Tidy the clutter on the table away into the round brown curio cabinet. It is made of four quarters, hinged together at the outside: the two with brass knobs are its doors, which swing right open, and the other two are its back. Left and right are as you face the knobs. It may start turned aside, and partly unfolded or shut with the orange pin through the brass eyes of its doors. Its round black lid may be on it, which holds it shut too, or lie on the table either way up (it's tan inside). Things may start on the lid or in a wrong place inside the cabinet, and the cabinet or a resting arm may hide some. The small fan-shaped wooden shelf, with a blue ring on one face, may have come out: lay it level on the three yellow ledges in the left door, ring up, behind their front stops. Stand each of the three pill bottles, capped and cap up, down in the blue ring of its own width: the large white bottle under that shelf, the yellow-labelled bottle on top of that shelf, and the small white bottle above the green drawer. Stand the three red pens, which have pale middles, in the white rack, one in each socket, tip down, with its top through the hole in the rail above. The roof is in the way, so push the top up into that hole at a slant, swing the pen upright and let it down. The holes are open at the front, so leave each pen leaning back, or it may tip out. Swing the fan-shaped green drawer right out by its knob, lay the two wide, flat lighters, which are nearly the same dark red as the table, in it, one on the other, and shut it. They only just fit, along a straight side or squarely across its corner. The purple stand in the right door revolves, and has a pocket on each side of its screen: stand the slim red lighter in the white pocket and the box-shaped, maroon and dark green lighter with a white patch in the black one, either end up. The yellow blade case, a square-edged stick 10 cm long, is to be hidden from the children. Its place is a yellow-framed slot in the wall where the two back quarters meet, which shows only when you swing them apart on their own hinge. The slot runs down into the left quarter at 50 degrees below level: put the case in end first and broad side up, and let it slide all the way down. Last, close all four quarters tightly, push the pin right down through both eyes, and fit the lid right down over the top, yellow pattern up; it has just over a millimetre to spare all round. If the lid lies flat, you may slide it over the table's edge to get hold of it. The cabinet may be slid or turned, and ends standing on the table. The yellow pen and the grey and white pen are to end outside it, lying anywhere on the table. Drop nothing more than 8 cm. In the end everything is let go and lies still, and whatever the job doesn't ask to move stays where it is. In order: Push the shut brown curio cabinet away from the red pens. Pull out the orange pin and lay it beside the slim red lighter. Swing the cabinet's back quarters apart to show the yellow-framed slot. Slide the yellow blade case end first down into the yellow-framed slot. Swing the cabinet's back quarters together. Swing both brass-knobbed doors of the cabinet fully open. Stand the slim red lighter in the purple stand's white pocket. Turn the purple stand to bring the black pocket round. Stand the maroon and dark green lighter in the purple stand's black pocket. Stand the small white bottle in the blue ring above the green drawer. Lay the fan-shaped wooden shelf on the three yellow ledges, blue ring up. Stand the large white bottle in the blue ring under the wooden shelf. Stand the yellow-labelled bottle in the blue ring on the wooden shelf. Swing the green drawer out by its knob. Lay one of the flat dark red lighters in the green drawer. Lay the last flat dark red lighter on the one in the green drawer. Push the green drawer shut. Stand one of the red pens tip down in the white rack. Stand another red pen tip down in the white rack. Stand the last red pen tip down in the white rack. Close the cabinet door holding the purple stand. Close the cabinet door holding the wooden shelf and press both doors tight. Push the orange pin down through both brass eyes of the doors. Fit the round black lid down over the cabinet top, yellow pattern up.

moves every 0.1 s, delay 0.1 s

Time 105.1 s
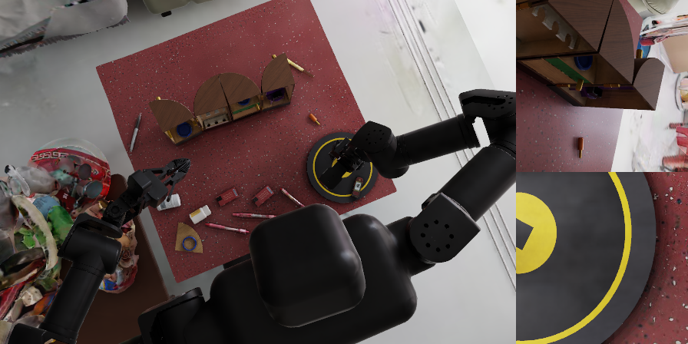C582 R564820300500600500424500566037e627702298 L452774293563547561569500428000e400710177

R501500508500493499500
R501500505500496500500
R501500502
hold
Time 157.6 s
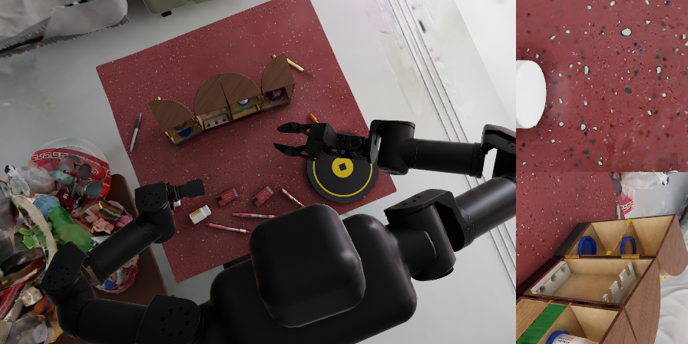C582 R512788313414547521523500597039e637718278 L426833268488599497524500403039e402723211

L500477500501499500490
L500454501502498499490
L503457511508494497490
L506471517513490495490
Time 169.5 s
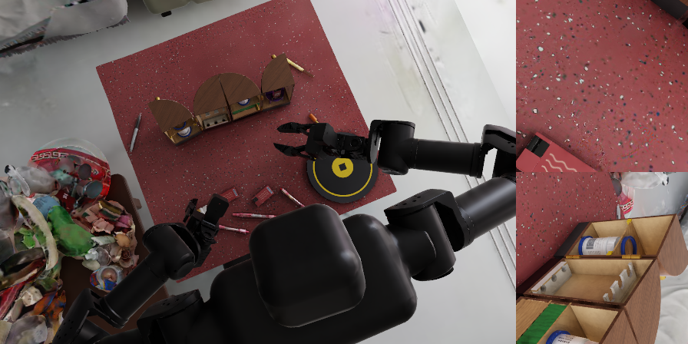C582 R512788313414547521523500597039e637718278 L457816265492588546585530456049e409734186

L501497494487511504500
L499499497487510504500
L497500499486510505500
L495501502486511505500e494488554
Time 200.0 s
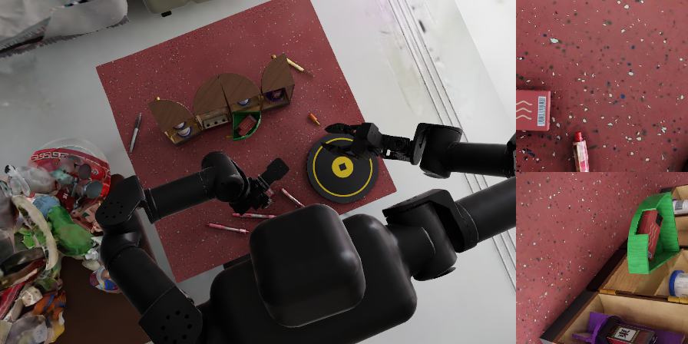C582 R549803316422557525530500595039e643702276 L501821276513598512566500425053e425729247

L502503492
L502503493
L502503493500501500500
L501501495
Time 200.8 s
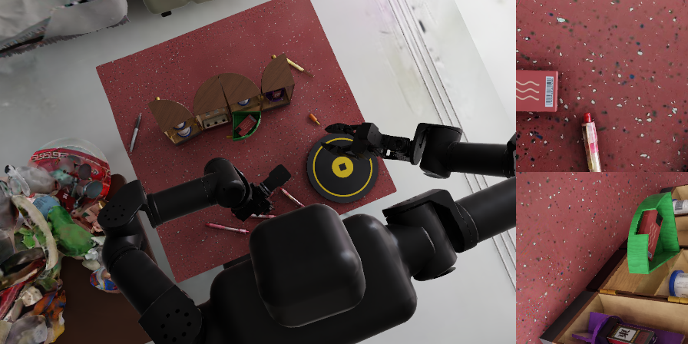C582 R549803316422557525530500595039e643702276 L502823272513598511566500424053e426732245

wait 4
L500514501
L501529503
L504533499
L504529499
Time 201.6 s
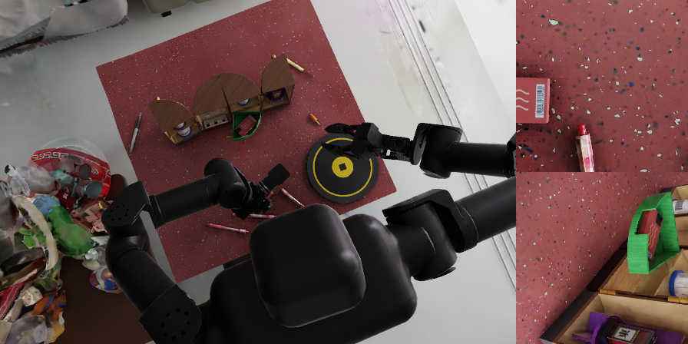C582 R549803316422557525530500595039e643702276 L502829274513598513566501425053e427734245

L504520499
L503513499
L503506499499501499463
L501502499499501499463
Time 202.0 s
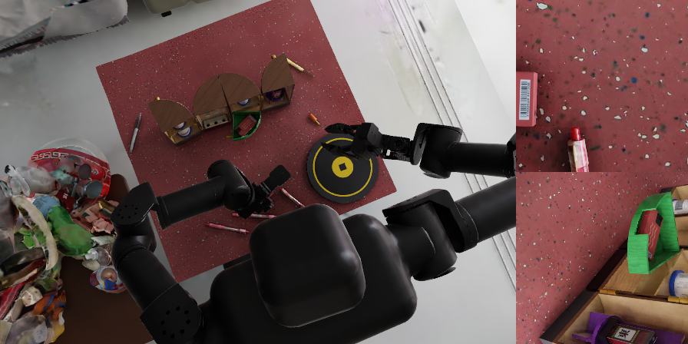C582 R549803316422557525530500595039e643702276 L503837274513598512566500425050e430737245

L501500500500500500470
L500502499500500500484
L500502499500500500483
L499502498500500500483
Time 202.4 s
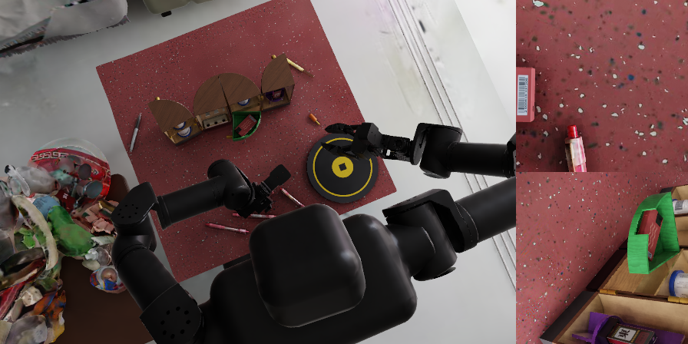C582 R549803316422557525530500595039e643702276 L503837275514598512565500424033e430736245

L499480500
L499458501
L499446517e492486506
L496449527501499500490e495484509
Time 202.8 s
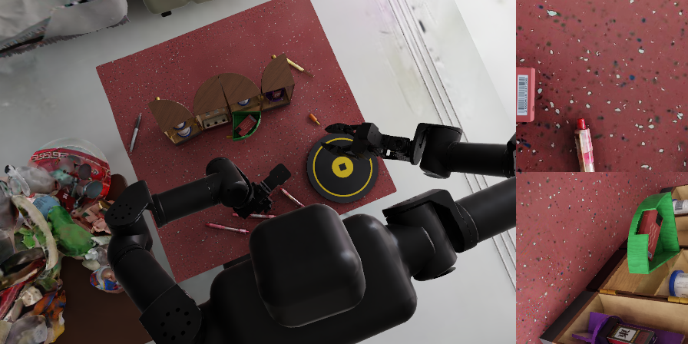C582 R549803316422557525530500595039e643702276 L502827274513599510566499424033e428733246

L494454535502497500490
L493457539502498500490
L491462544502498500490
L491466547502497500490
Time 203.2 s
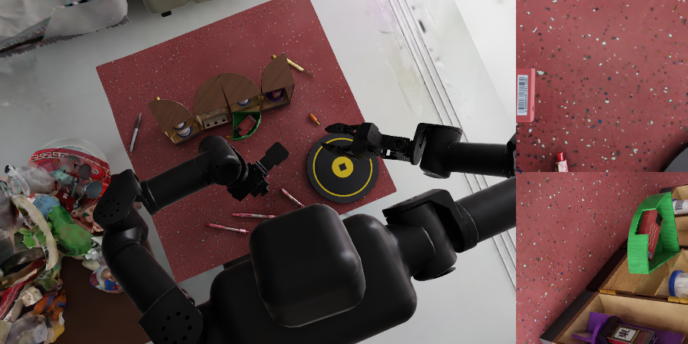C582 R549803316422557525530500595039e643702276 L499809287513599512567500426033e427726251

L491474543501497501490
L492480538e507473518
L492484535501498501490e506474516
L490490537502497501490
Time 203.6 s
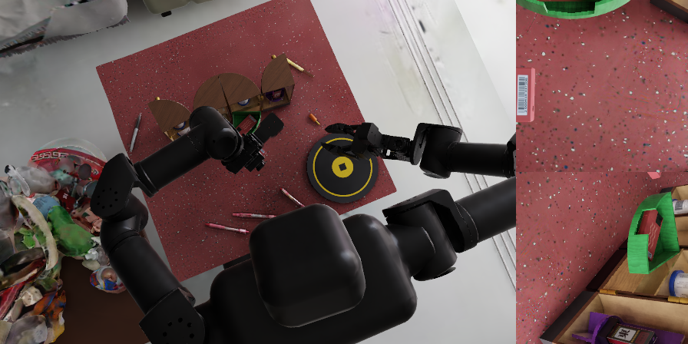C582 R549803316422557525530500595039e643702276 L496800303512598513570501428033e429716258

L491496536
L492498532500498501490
L496497521e508484509
L498500517e506486508
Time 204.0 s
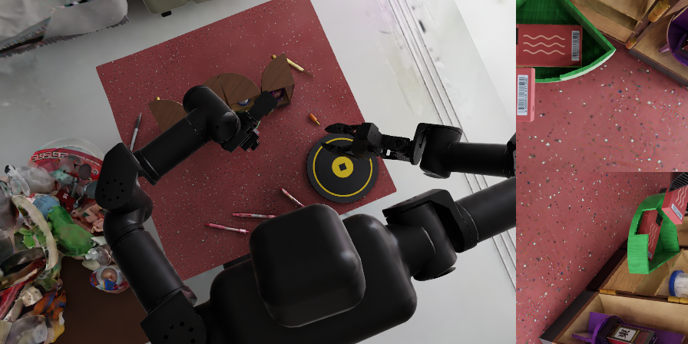C582 R549803316422557525530500595039e643702276 L492798316511598514572502431033e433711262

L495504516501499501490
L496505516
L498504512
L499503510
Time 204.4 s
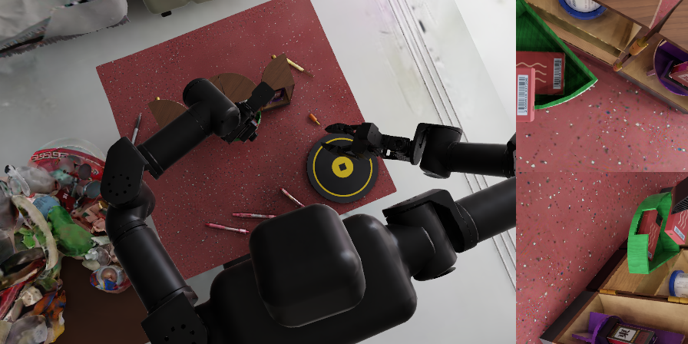C582 R549803316422557525530500595039e643702276 L491799322510598515573503432033e436708264

L499502509
L499502507
L499502507
L499502507500499500490
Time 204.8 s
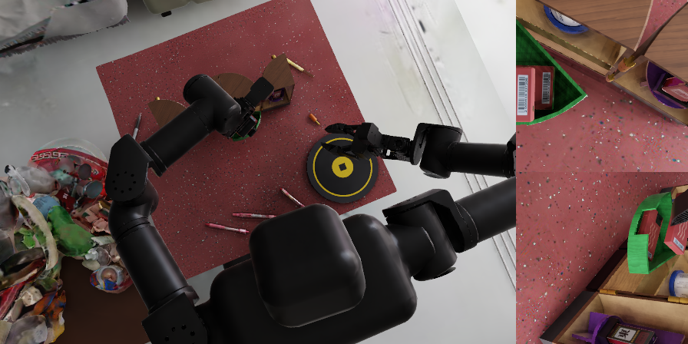C582 R549803316422557525530500595039e643702276 L490801325510598515573503432033e438708266

L500501507
L501500504e503494503
Le501494502
hold
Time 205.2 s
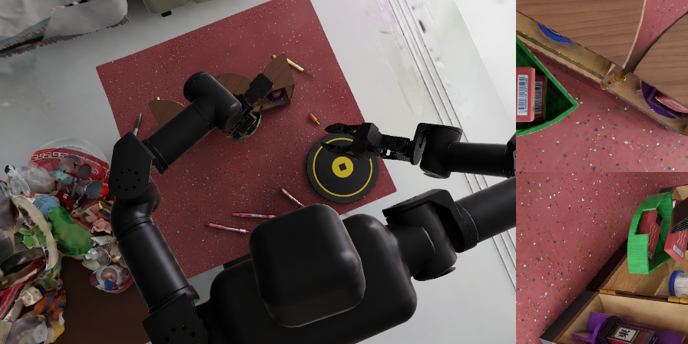C582 R549803316422557525530500595039e643702276 L490801327509598515574503433033e439707266

hold
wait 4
L501507499
L502512499500502500490
L501514497
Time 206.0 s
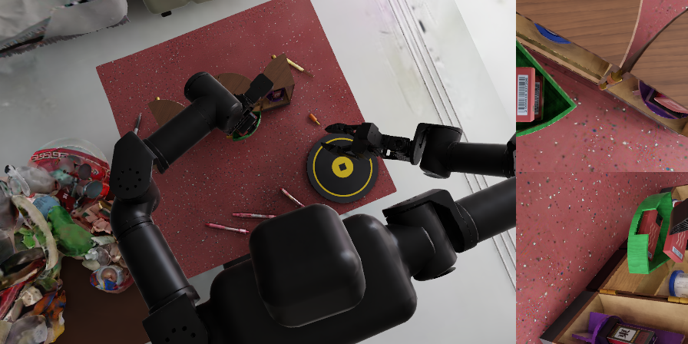C582 R549803316422557525530500595039e643702276 L490802327510598515573503432033e439707267

L501510498500501501490
L500509499
L500509500
L499509499
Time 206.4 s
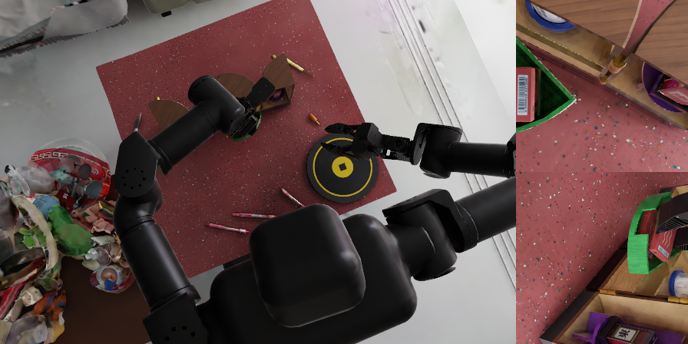C582 R549803316422557525530500595039e643702276 L491806327509598515572504431033e440708267

L500508499
L500507500
L500504500
L499502499
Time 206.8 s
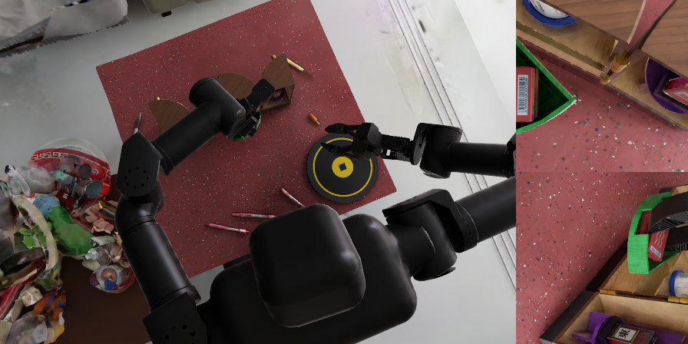C582 R549803316422557525530500595039e643702276 L490809327509598515572504431033e441710267

hold
hold
L500501499500500500514
L500501499500500500507
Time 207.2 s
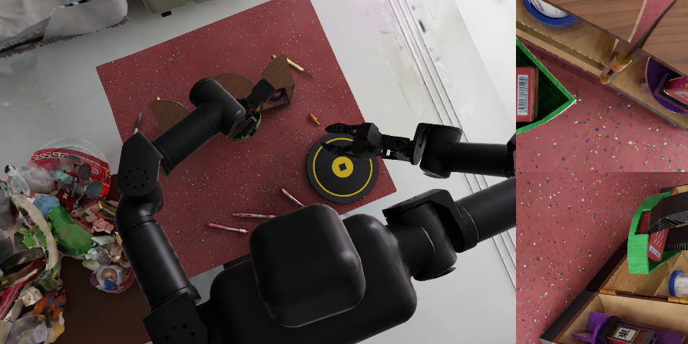C582 R549803316422557525530500595039e643702276 L490809327509598515572504431034e441710267

L500501500500500500505
hold
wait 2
L499485500
L499469500
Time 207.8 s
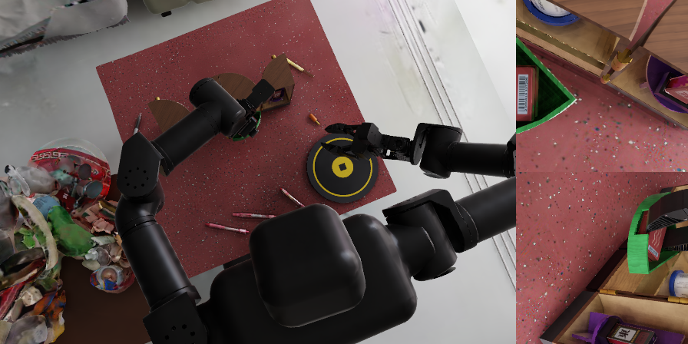C582 R549803316422557525530500595039e643702276 L491808326509599515572504431040e440709266

L496463504503496499460
L493468503504493498460
L487486500505488496469
L485498500507485495488
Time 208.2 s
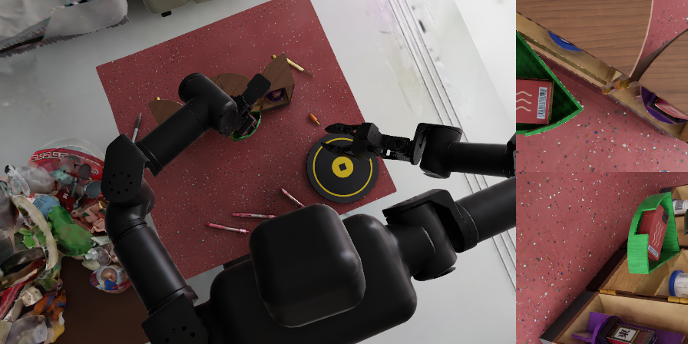C582 R549803316422557525530500595039e643702276 L488797327510598519577505437006e435707264

L483508496507483494500
L486507496508483494500
L485507496507483494500
L485507495507483494500
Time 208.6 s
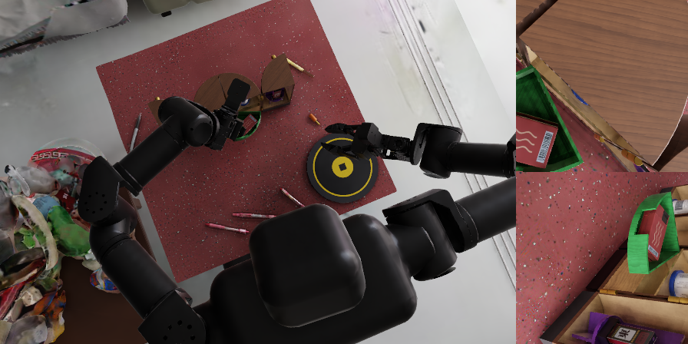C582 R549803316422557525530500595039e643702276 L481798327510594533591505458000e423714254

L484507496507483494500
L485507495507483494500
L490517497505489496500e493525475
L495528497503494497500e501524483
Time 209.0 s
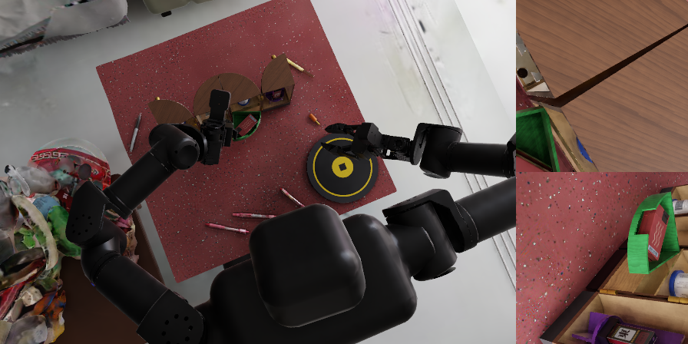C582 R549803316422557525530500595039e643702276 L474801326508589545598501481000e416722243

L507526496500496498500
L512519496499496500500
L523509498500493500500
L525504497500490500500
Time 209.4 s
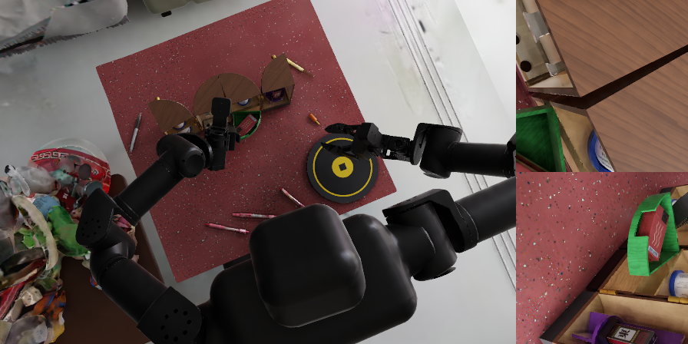C582 R549803316422557525530500595039e643702276 L477810326505588547599500488000e419729241

L529501501500490499500
L528500507500490499500
L523500514500489499500
L520500518500489499500
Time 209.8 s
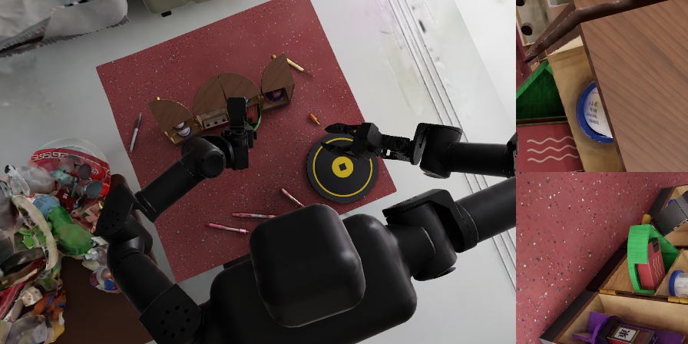C582 R549803316422557525530500595039e643702276 L487810328498588547600500503000e428735244

L514499522500488499500
L511499524500488500500
L504499517500492500500
L501500509500496500500
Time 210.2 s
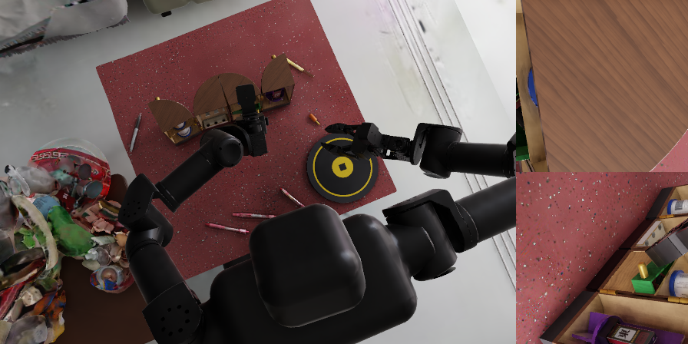C582 R549803316422557525530500595039e643702276 L492810336491588547598500519000e438738250

L497500506499497500500
L500499507
L499498505
L499498503
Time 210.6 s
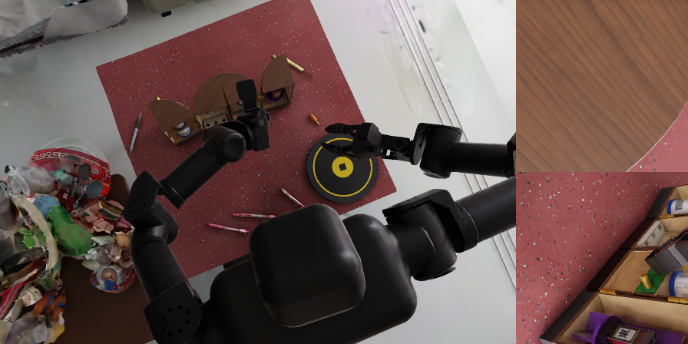C582 R549803316422557525530500595039e643702276 L492811338490589545598500522000e440738251

L503491490
L507483477
L512481469500501500500
L509487479
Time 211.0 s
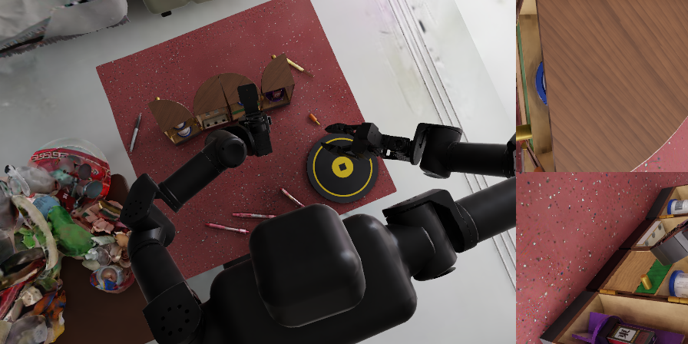C582 R549803316422557525530500595039e643702276 L494807332489588545597501522000e438738249

L501497480498509501530
L493503475496516504530
L489504472495518506525
L491503473495519505510
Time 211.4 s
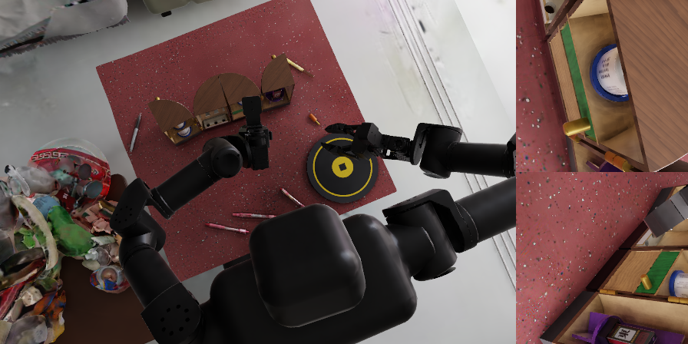C582 R549803316422557525530500595039e643702276 L494806322493590543600504507023e432737246

L491504473495519505500
L490504473495518506500
L491504473495518505500
L490504473496519505500
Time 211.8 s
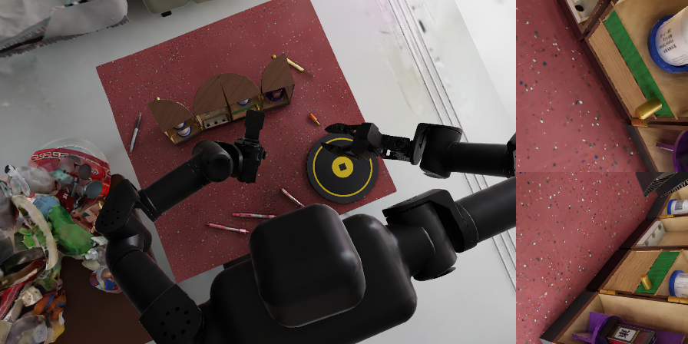C582 R549803316422557525530500595039e643702276 L491808311497593537597511480028e426732245

L489505474496519506500
L490505473495519506500
L490504473495518505500
L489504473495518505500
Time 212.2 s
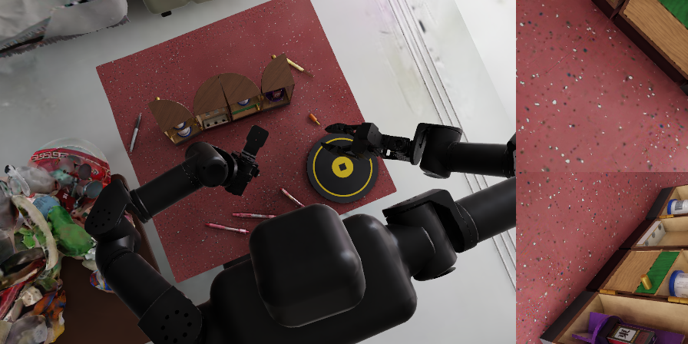C582 R549803316422557525530500595039e643702276 L487811299500595531587515454028e422728244

L490505473495519505500
L490505473496519505500
L490505473496519506500
L490505472495519506500
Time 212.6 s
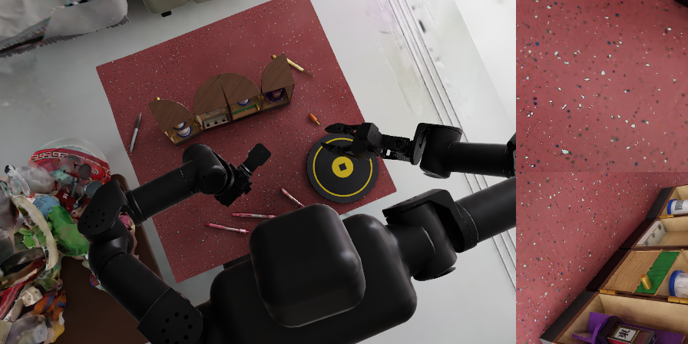C582 R549803316422557525530500595039e643702276 L484813288501597524571516431028e419725244

L491504473495519505500
L490504473495518505500
L490505472495518505500
L490505472495519505500e499482510
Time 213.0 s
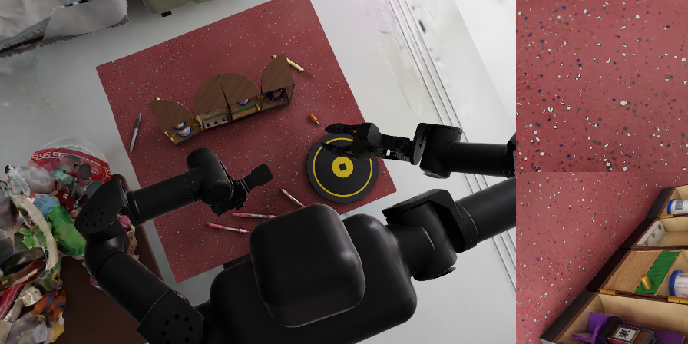C582 R549803316422557525530500595039e643702276 L480815277499599516549515414028e418722245

L490504471495519506500e500478513
L489504473496519506500
L489505472495519506500
L490505471495519506500e507480516
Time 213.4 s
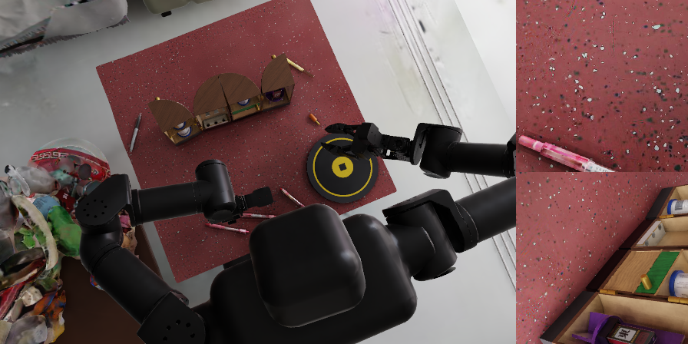C582 R549803316422557525530500595039e643702276 L476818265495599510523511403028e418716249

L494502483497512503500e507480515
L492502487497511503500
L492502486497512504500
L494502482497512503500
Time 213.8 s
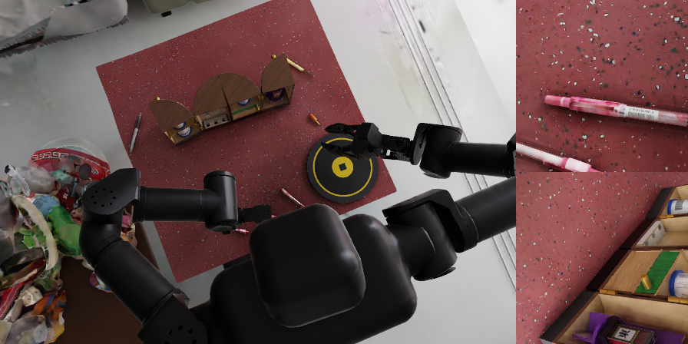C582 R549803316422557525530500595039e643702276 L474819258492599506504506400028e421710253

L496501490499507502500e508488510
L496501491499505502500e509488511
L495501494499506502500
L496501493499506502500
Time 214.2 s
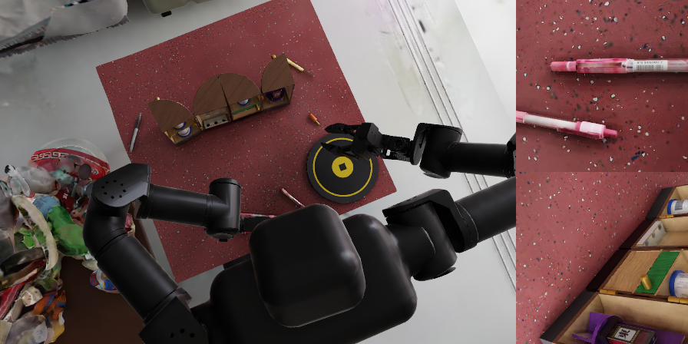C582 R549803316422557525530500595039e643702276 L472820253489599504493503400028e424707257

L497501493499505502500
L497501493499505501500
L497501492498505501500
L497501493498505501500
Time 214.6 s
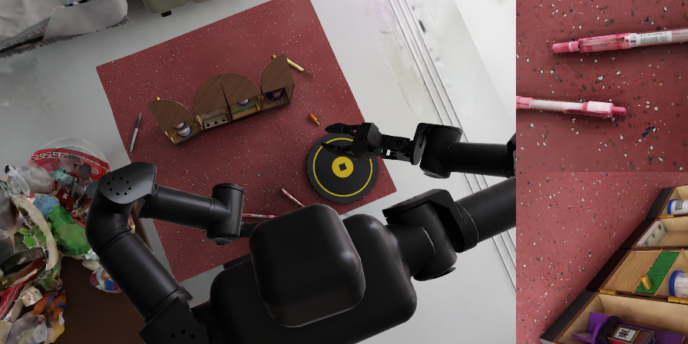C582 R549803316422557525530500595039e643702276 L471821250488599503486501401028e426706259

L499501496499503501500
L499500498
hold
hold
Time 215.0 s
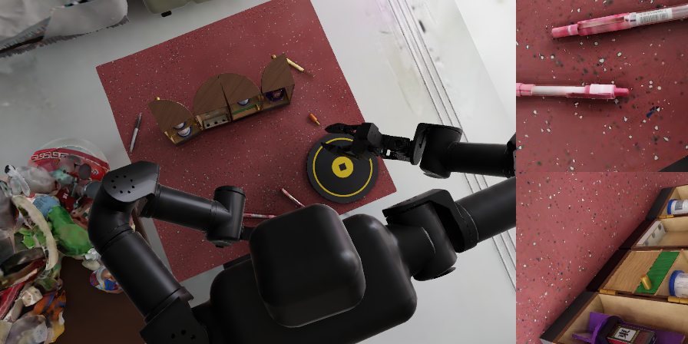C582 R549803316422557525530500595039e643702276 L471821248487599502483499401028e427706260

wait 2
L506513500
L512527499
L510522497
L504521497
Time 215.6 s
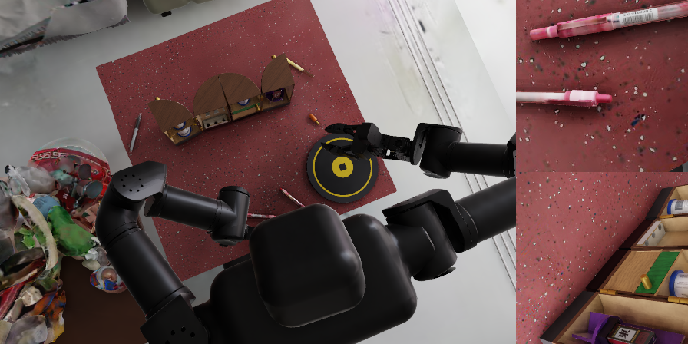C582 R549803316422557525530500595039e643702276 L473827248487599502483500402028e430711260

L502525499
L500522497
L499514497e499513494
L498507499500500500471e497508495
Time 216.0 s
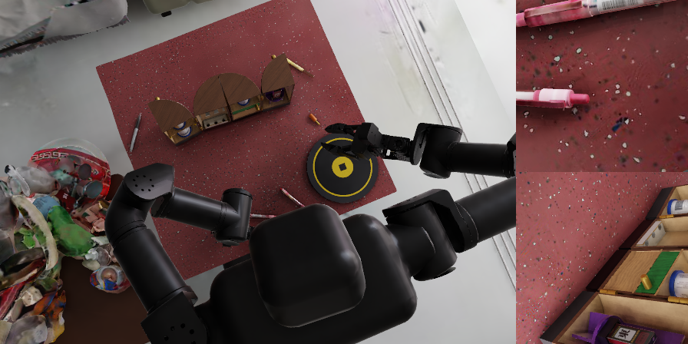C582 R549803316422557525530500595039e643702276 L475835248487599503482500402028e432716260

L499502497500499500471
L500500499500500500479
L500501501501500500492
L500501501500500500492
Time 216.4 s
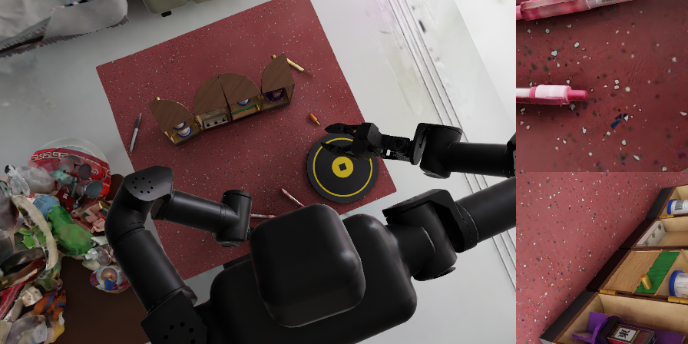C582 R549803316422557525530500595039e643702276 L474836248486599502483500402009e432718259

L500501501500500500492
L500477503501499499492
L500454505502498498492
L502462518506493493492
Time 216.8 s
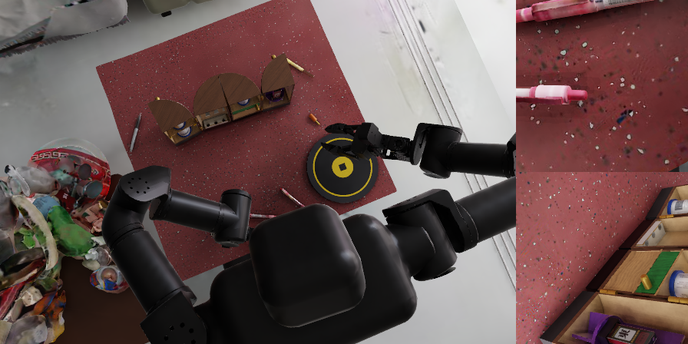C582 R549803316422557525530500595039e643702276 L474830247487599502484500401009e429716258

L502483527509488490492
L499494527509486489492
L500496526510486489492
L499497526510486489492
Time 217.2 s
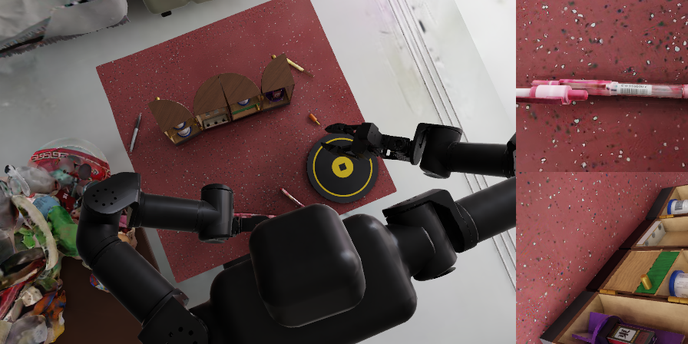C582 R549803316422557525530500595039e643702276 L475823257499599513501513401009e418709251

L500497524509486489492
L499497525508486489492
L499498526509486489492
L499498526509486489492
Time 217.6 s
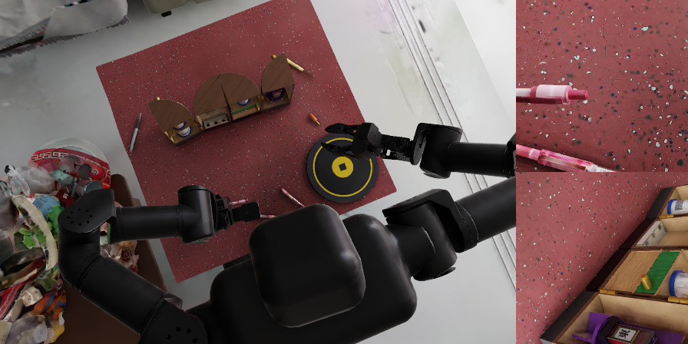C582 R549803316422557525530500595039e643702276 L475822268511596527523524406009e409709240

L499498524508486489492
L499498526509486489492
L499498526509486489492
L499499524509486489492
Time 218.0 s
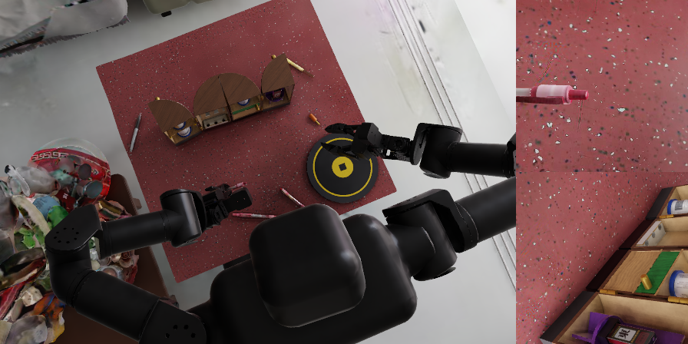C582 R549803316422557525530500595039e643702276 L475820279519588543545531416009e404712230

L498498525509485490492e496517478
L498499524508485489492e498518480
L500498525509486489492
L498499525509486489492
